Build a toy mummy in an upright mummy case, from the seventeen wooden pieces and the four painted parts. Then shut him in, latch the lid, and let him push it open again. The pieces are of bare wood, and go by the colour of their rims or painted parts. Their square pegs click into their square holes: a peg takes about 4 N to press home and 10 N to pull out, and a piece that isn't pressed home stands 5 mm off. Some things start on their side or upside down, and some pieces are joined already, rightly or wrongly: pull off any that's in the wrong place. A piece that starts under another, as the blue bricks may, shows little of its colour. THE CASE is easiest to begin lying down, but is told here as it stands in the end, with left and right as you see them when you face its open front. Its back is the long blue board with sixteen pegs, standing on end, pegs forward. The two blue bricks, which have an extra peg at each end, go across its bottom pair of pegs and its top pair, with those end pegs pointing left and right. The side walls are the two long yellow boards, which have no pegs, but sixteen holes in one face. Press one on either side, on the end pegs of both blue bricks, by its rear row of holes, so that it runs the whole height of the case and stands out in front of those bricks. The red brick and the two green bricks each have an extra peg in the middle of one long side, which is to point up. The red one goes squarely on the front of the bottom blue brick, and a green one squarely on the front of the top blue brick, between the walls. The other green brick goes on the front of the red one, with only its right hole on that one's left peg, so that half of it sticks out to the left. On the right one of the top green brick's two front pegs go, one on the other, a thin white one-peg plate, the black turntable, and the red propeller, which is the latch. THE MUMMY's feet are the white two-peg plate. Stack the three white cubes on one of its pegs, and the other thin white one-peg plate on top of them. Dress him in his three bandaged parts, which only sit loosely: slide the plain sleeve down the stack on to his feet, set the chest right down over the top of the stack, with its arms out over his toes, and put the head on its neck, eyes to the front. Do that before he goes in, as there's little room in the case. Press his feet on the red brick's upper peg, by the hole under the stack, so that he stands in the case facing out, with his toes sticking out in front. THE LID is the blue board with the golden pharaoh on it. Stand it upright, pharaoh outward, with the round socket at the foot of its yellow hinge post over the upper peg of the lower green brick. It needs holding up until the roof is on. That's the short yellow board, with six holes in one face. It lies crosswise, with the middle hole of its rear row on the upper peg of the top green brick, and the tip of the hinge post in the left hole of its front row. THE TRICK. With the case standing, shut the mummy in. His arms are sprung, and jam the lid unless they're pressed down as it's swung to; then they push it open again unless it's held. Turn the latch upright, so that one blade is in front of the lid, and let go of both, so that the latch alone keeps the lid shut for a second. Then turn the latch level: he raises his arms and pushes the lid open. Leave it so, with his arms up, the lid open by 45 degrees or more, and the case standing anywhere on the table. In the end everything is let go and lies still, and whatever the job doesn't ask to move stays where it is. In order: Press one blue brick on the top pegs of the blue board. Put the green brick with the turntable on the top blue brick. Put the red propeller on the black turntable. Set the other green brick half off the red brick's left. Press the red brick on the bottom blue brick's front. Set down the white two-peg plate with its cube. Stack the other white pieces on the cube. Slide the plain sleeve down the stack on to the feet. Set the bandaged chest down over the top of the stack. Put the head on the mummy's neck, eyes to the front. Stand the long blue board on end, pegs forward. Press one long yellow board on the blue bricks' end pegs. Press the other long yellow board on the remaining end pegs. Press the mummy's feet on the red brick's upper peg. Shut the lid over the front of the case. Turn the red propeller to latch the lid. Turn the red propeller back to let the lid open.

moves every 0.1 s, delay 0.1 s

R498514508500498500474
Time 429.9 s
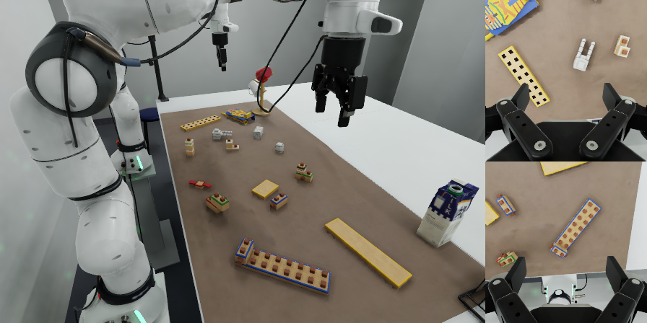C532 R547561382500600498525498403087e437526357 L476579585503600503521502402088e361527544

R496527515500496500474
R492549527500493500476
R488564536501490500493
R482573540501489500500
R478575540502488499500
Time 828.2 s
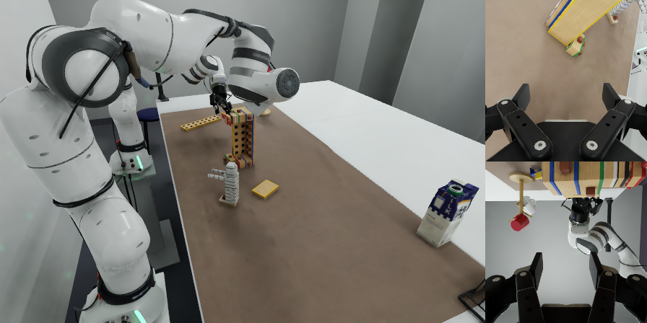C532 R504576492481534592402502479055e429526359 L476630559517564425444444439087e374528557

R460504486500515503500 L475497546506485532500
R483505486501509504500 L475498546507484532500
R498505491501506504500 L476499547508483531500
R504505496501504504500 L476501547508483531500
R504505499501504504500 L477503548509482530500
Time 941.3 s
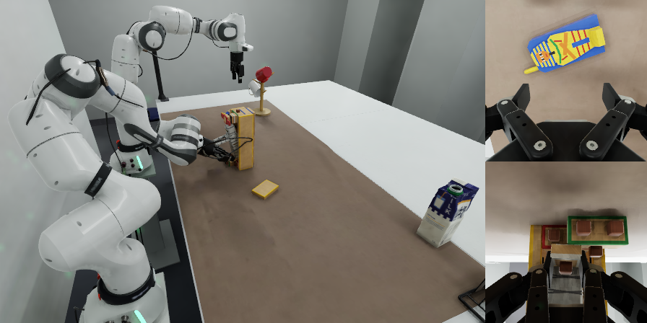C532 R488653499576555533460500592031e390552404 L493608637500600501539501408087e394537569

R502491500
R502491500
R502492500
R502492500
R501492500
R500493501
R498495501
R495497502
R494498501
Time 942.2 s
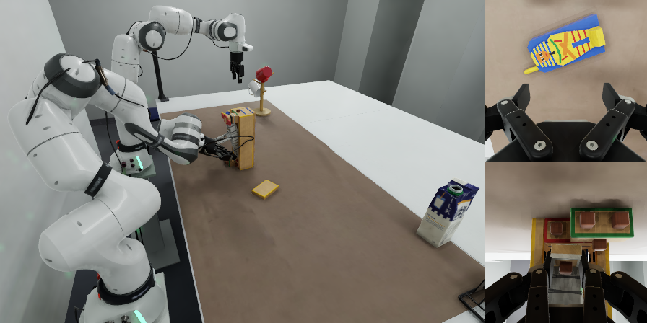C532 R490651499577555533460500592031e390551404 L493608637500600501539501408087e394537569

R495499500
R496500500
R498501499
R499501498
R500501498
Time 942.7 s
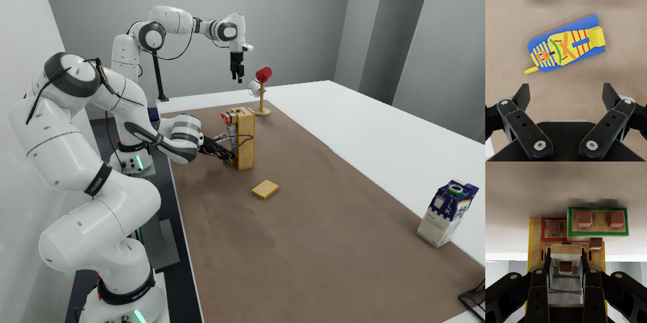C532 R489651500576555534460500591031e391550403 L493608637500600501539501408087e394537569

R500504498
R500507499
R500509499
R501510499
R501509499
R502508499
R503508499
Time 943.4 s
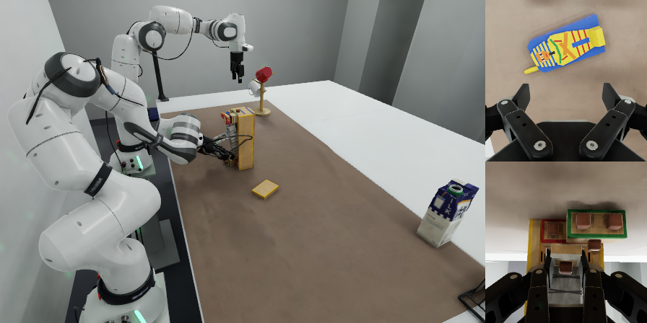C532 R488651500576555534459500591031e391550403 L493608637500600501539501408087e394537569

R503508499
R503508499
R503508499
R503506499
R503504500
R502503502
R501502502
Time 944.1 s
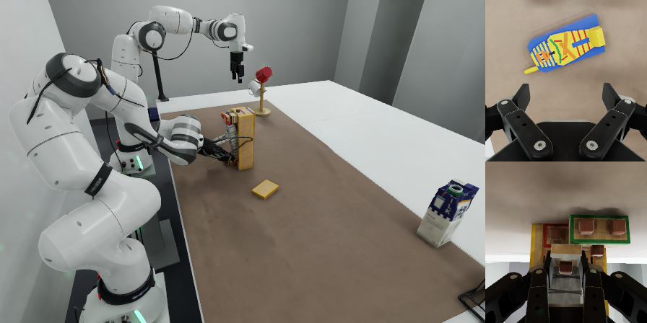C532 R489653499576556533460500592031e391551404 L493608637500600501539501408087e394537569

R502502502
R502497501
R502492501
R502492501
R502492501
R502492501
R502492501
R501493501
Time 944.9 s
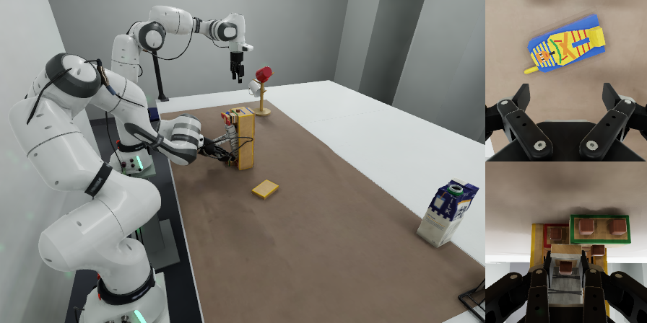C532 R489652499576555533460500592031e391551404 L493608637500600501539501408087e394537569

R498495501
R496496502
R496497502
R497498501
R498499500
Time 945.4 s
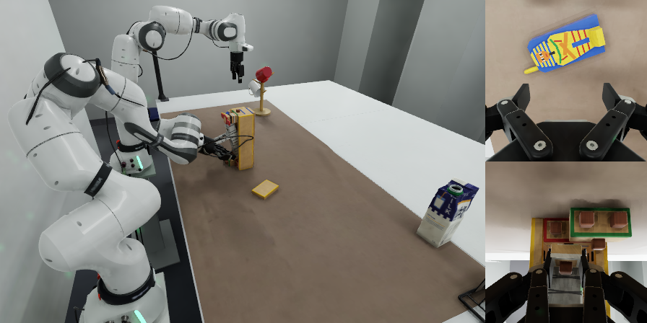C532 R489651499577555533460500592031e390551403 L493608637500600501539501408087e394537569

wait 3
R500503499
R500506500
R501509500
R501510500
R501510500
R501510500
R501509500
R502509500
R502508500
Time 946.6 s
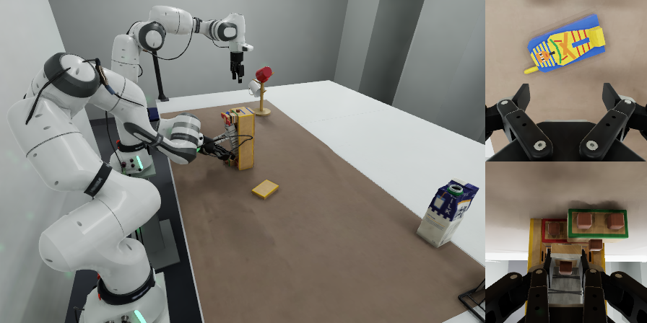C532 R489652499576555534459501591031e390551403 L493608637500600501539501408087e394537569

R502506501
R502504502
R502502502
R501502502
R501502502
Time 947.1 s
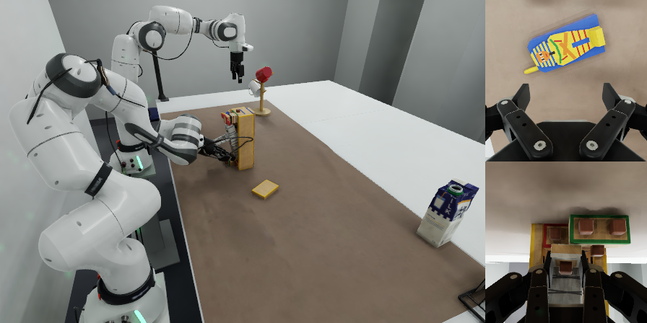C532 R489653499576555533460500592031e391551404 L493608637500600501539501408087e394537569

R500497500
R500492498
R500492498
R500492498
R500492498
R500492498
R499492498
R499492498
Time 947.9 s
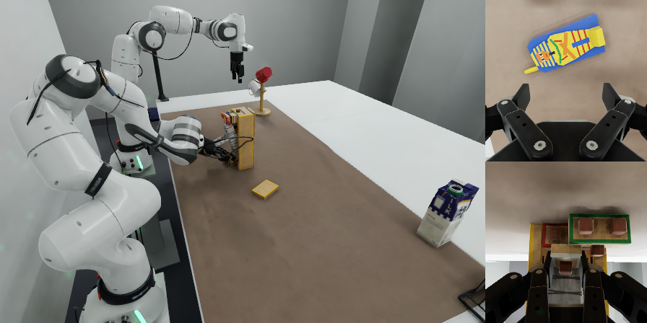C532 R490652499577555533460500592031e390552404 L493608637500600501539501408087e394537569

R497494498
R496496498
R495498498
R496499497
R498500496
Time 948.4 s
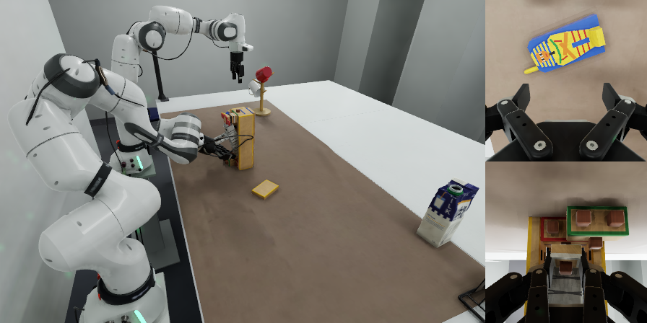C532 R489651500576555534459499591031e390551404 L493608637500600501539501408087e394537569

R500501495
R501500496
R501500497
hold
hold
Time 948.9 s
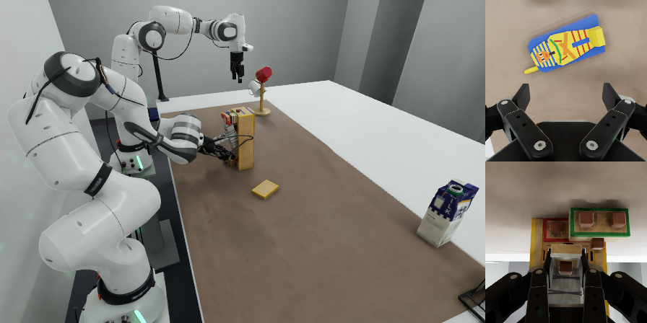C532 R489651499576556534460500591031e391550403 L493608637500600501539501408087e394537569

hold
R501503501
R501506502
R502509503
R502509503
R502509503
R502509504
R502508504
R502508504
R503508504
R503507504
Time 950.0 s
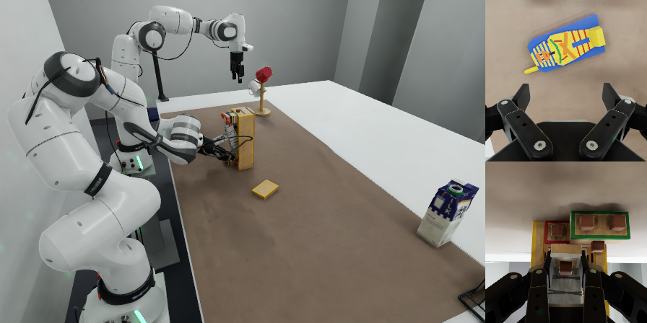C532 R488652499576556533460500592031e391550403 L493608637500600501539501408087e394537569

R504505504
R502502506
R501501506
R500501504
R500501503
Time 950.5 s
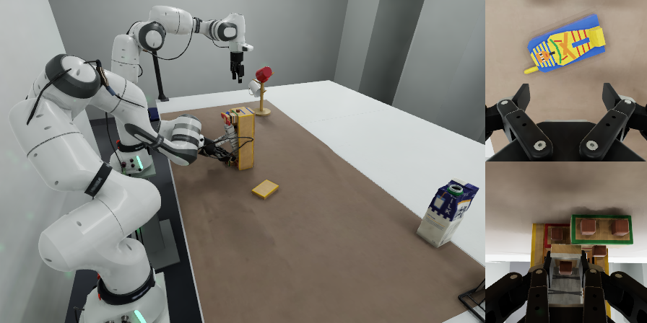C532 R489653499577555533460500592031e390552404 L493608637500600501539501408087e394537569

hold
hold
hold
hold
R499497498
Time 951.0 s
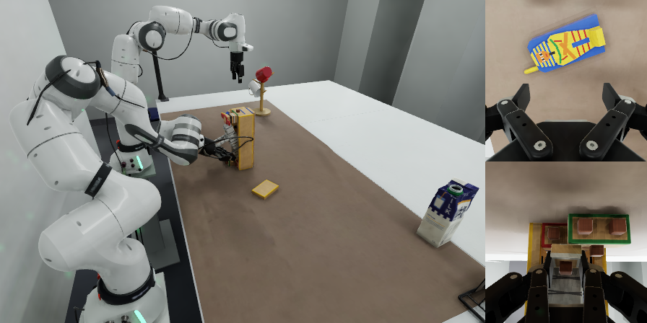C532 R489653500577555533460500592031e390553405 L493608637500600501539501408087e394537569

R498492496
R498492496
R498492496
R498492496
R498492496
R498492496
R498493496
R498495496
R498497495
R499500495
R499500496
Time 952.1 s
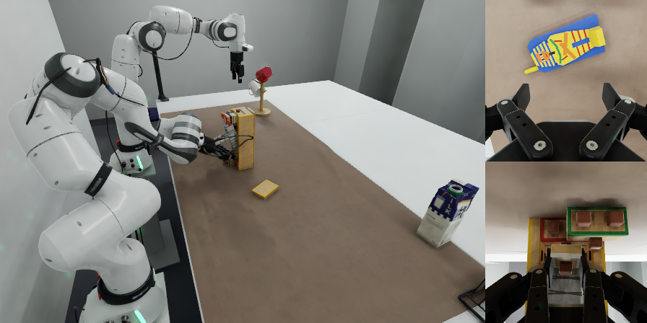C532 R489651499576556534460499592031e391551403 L493608637500600501539501408087e394537569

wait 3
R501500502
R501500502
R501500502
R501500502
R501500502
R501500502
R501500502
R501500502
R501500502
R501500502
R501500502
R501500502
R502503502
R502506503
R502509504
R502509504
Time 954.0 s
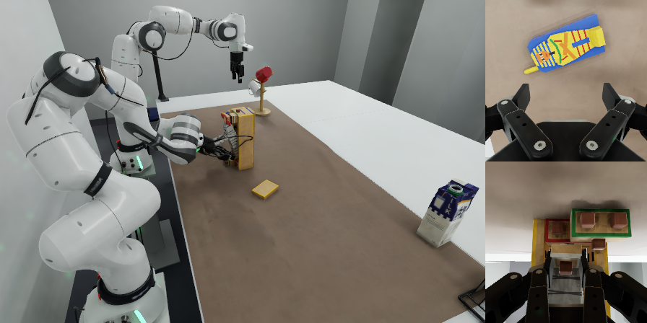C532 R489651498576556533460500592031e391550403 L493608637500600501539501408087e394537569

R502508504
R501506505
R500505505
R500505505
R500505504
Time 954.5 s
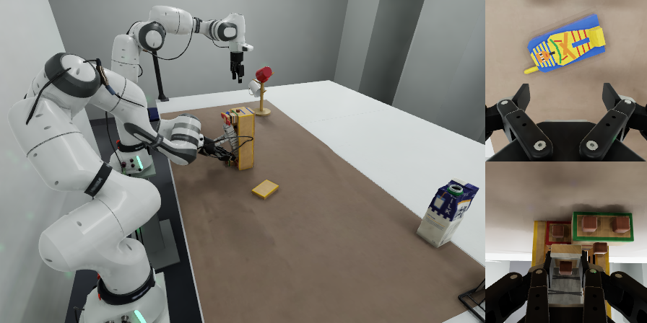C532 R489652499577555533460501592031e390551403 L493608637500600501539501408087e394537569

R500504503
R500503503
R500502502
hold
hold
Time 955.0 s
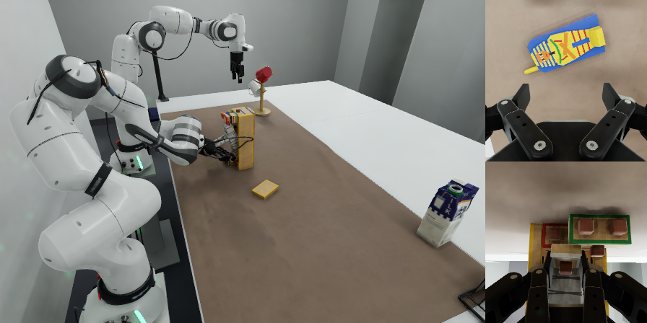C532 R489653500577555533460500592031e390552405 L493608637500600501539501408087e394537569

hold
R499501498
R499501498
R499497497
R498492496
R498492496
R498492496
R498492496
R498492496
R498492496
R497494495
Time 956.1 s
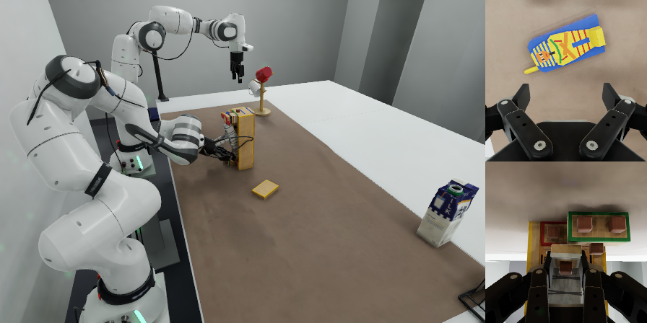C532 R490652500577555534460500592031e390552405 L493608637500600501539501408087e394537569

R498497494
R499500494
R500501495
R501500497
hold
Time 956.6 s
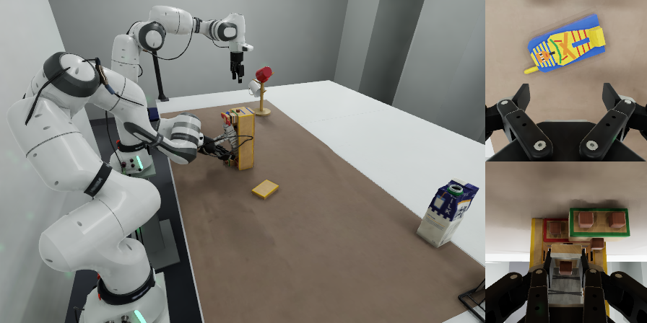C532 R489651499576556534460500592031e391550403 L493608637500600501539501408087e394537569

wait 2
R500503502
R501506503
R501509503
R501509504
R501509504
R502508504
R503508504
R503507503
R504507503
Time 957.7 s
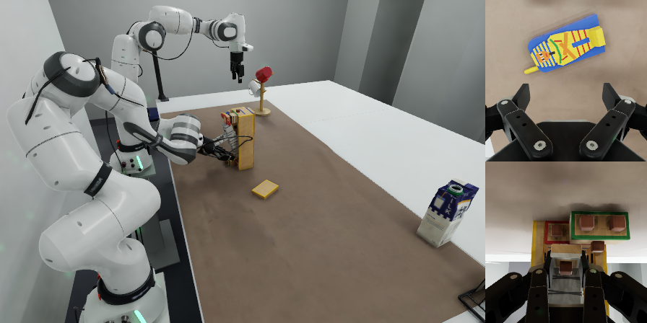C532 R488652498576556533460501591031e391550403 L493608637500600501539501408087e394537569

R504505504
R502503505
R501501506
R500501505
R499501503
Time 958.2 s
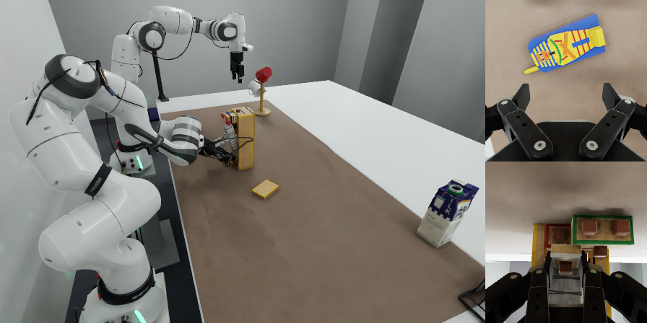C532 R489653499577555533460501592031e390552404 L493608637500600501539501408087e394537569

R499501502
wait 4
R498497498
R498492497
R498492497
R498492497
R498492497
R498492497
R498492497
R498492497
R498494496
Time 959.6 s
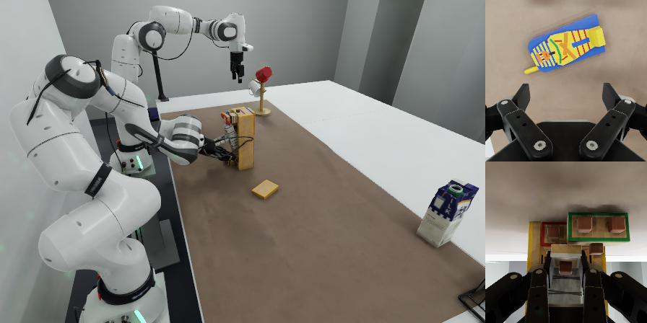C532 R489652500576555534460499592031e390552404 L493608637500600501539501408087e394537569

R499497495
R500500494
R501500495
R501500497
hold
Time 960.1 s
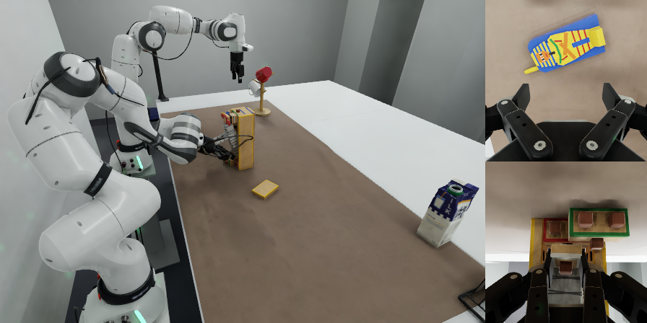C532 R489651499576556534460500591031e391550403 L493608637500600501539501408087e394537569

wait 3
R501503502
R501506502
R501509503
R501510503
R501509503
R502509503
R502509503
R502509503
R502509504
R502508504
R503506504
R502503505
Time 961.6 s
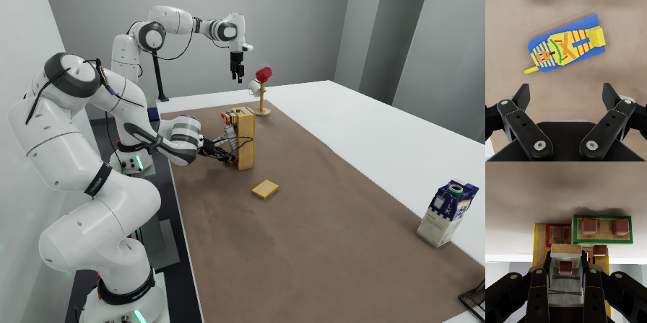C532 R489653498576556533460501592031e390551403 L493608637500600501539501408087e394537569

R501501505
R500501504
R500501503
R499501502
hold
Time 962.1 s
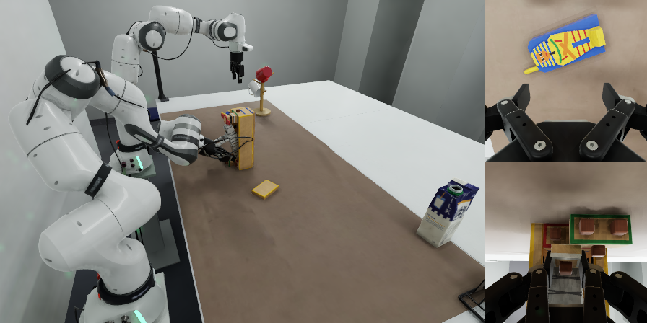C532 R489653499577555533460500592031e390552405 L493608637500600501539501408087e394537569

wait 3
R499496498
R498492497
R498492496
R498492496
R498492496
R498492496
R498492496
R498492496
R498492496
R498494496
R498497495
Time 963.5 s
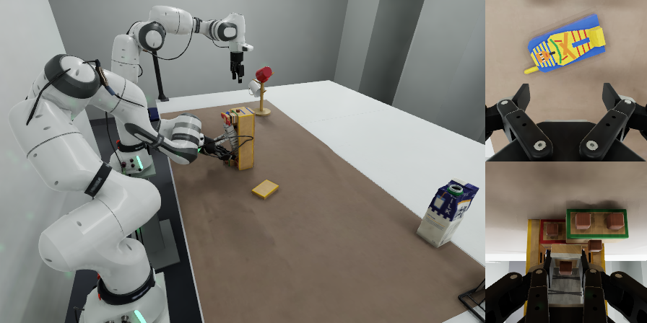C532 R489651500576555534460499591031e390552404 L493608637500600501539501408087e394537569

R499500494
R500500496
hold
hold
hold
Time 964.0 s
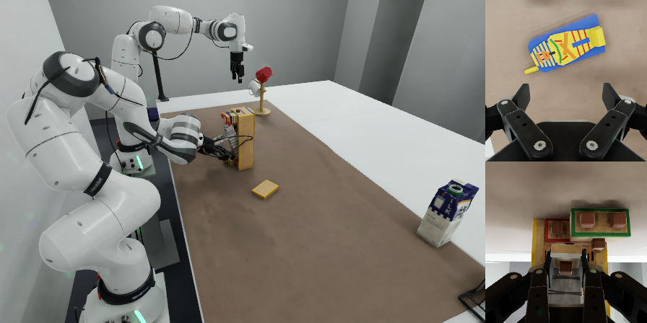C532 R489651498576556533460500592031e391550402 L493608637500600501539501408087e394537569

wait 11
R501503502
R502506503
R502509504
R502509504
R502509504
R502507504
R502506505
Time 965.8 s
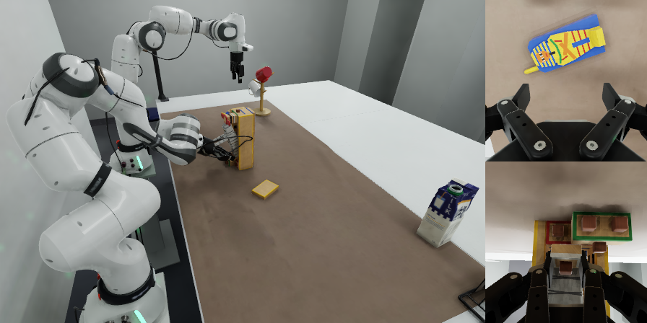C532 R489652498577555533460502591031e390551403 L493608637500600501539501408087e394537569

R502505505
R502505505
R502505505
R501503505
R501502504
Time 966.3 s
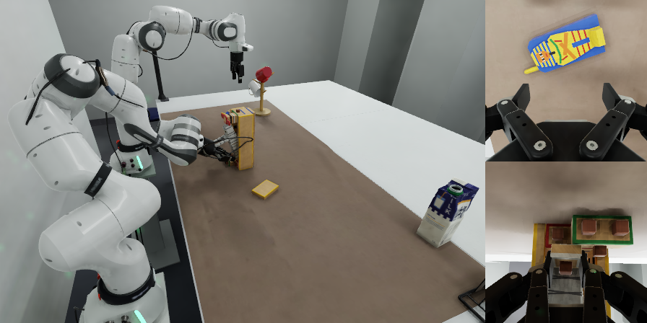C532 R489653499576555533460501592031e390552404 L493608637500600501539501408087e394537569

R500501502
hold
hold
R499501499
R499501499
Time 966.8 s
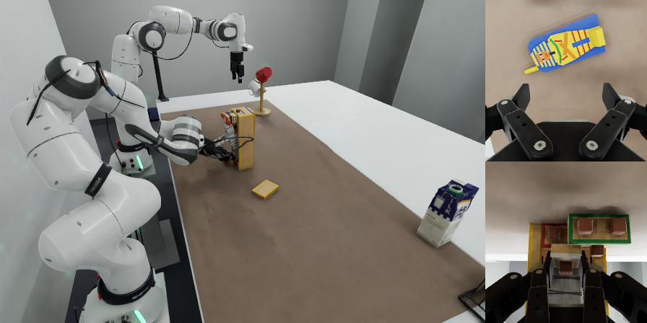C532 R489653500577555534460500592031e389553405 L493608637500600501539501408087e394537569

R498497497
R498492496500499500490
R498492496
R498492496
R498492495
R499492495
R498493495
R498496494
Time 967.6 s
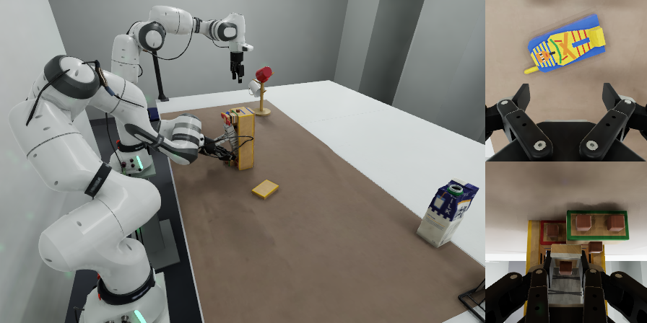C532 R489652500577555534460499591031e389553404 L493608637500600501539501408087e394537569

R498498494
R499500496
R499500497
hold
hold
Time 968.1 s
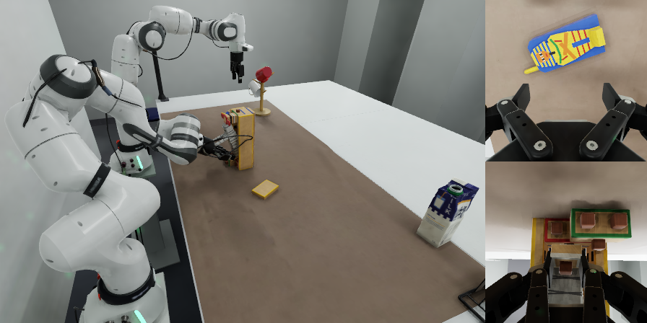C532 R489651499577554534459500591031e388552403 L493608637500600501539501408087e394537569

hold
hold
R502502501
R502506502
R503509503
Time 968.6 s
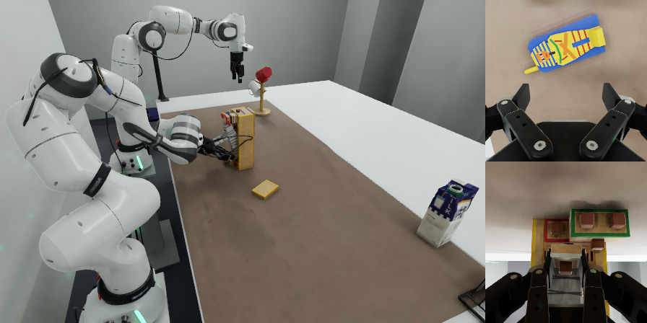C532 R488651498576555534459500591031e389551403 L493608637500600501539501408087e394537569

R503509503
R503509503
R503508503
R503507503
R503507504
R503507504
R503506504
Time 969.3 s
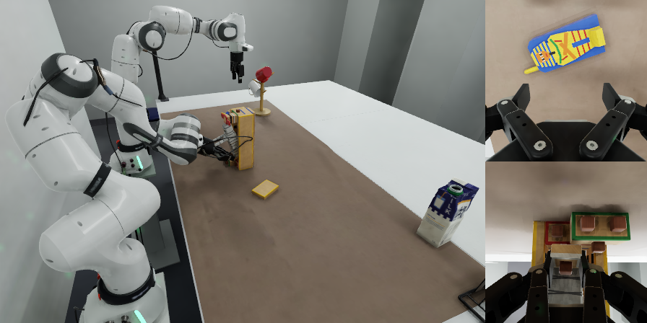C532 R488652498576556534459500591031e389551403 L493608637500600501539501408087e394537569

R503503505
R503501506
R502501505
R501501505
R500501503
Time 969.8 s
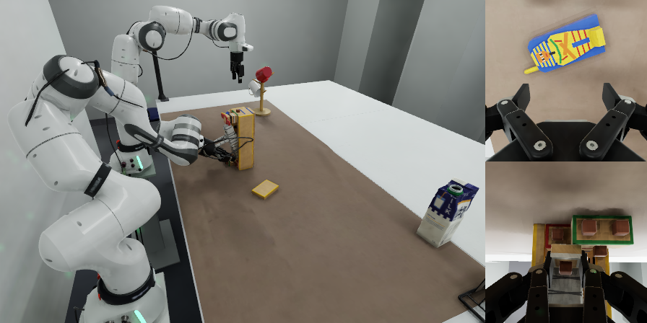C532 R489653499577555534460500591031e389553404 L493608637500600501539501408087e394537569

R499501502
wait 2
R498501499
R498497498
R497492497500501501490
R497492497
R497492497
R497492497
R497492497
R497492497
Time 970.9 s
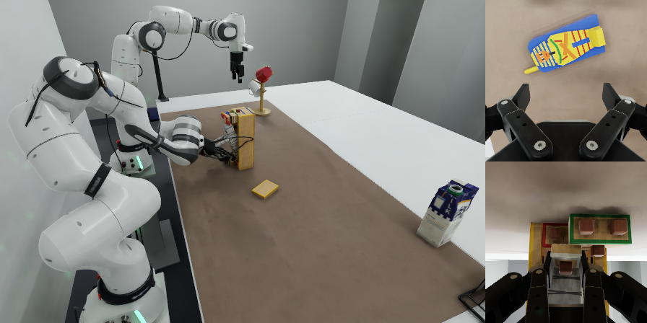C532 R489653500577554534459500591031e389553405 L493608637500600501539501408087e394537569

R498493496
R499496496
R500499495
R501501494
R501500496
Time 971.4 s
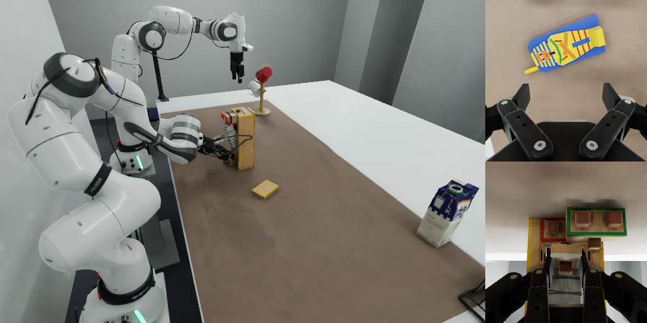C532 R489651500576555534460500591031e390551403 L493608637500600501539501408087e394537569

R501500497
hold
hold
hold
hold
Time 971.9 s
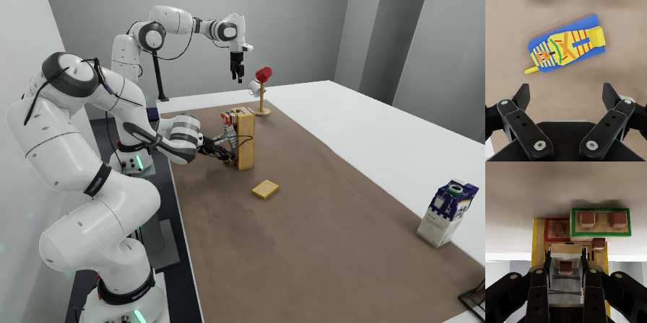C532 R489651498577555533460500592031e390551403 L493608637500600501539501408087e394537569

R501503502
R501506503
R502509503
R502510503
R502510503
R502509504
R502509504
R502509504
R502508504
R502505505
R502501506
R501501505
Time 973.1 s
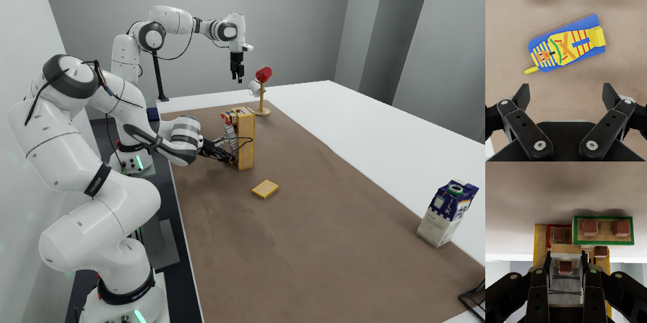C532 R489653498577555533460501592031e389552404 L493608637500600501539501408087e394537569

R500501504
R499501502
R499501501
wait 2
R498497499
R498492497
R497492497
R497492497
R497492497
R497492497
R497492497
R497492497
R498492497
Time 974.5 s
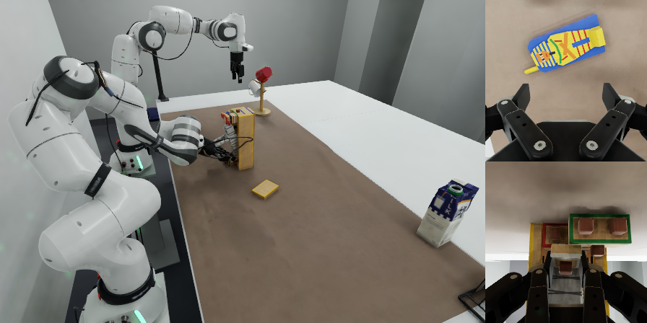C532 R489653499577554534460500592031e389553404 L493608637500600501539501408087e394537569

R499494496
R500497495
R501500494
R501500495
R501500498
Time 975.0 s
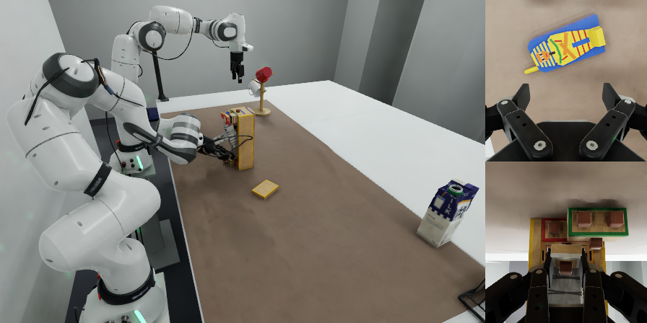C532 R489651499576555534460499592031e390551403 L493608637500600501539501408087e394537569

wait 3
R501503502
R501506502
R501509503
R501509503
R501509503
R502509503
R502508503
R503507503
